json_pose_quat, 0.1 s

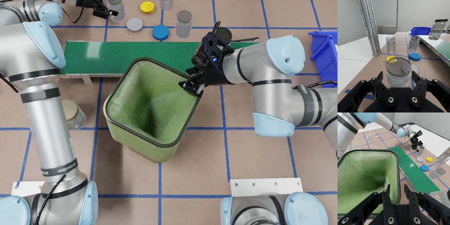R 372 -79 276, 29 54 -79, 89 -46 0, 46. L 848 181 63, 15 -88 -45, -99 -17 1, 87. Camera 0 -5 926, 38 -3 -93, -2 -100 3
{"right": {"position": [0.372, -0.079, 0.276], "rotation": [0.167, -0.808, -0.491, -0.278], "gripper": 0.046}, "left": {"position": [0.848, 0.181, 0.063], "rotation": [0.341, 0.653, -0.547, 0.397], "gripper": 0.087}}

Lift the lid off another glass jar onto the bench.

{"right": {"position": [0.371, -0.083, 0.295], "rotation": [0.166, -0.809, -0.489, -0.279], "gripper": 0.085}, "left": {"position": [0.846, 0.195, 0.083], "rotation": [0.338, 0.654, -0.547, 0.398]}}
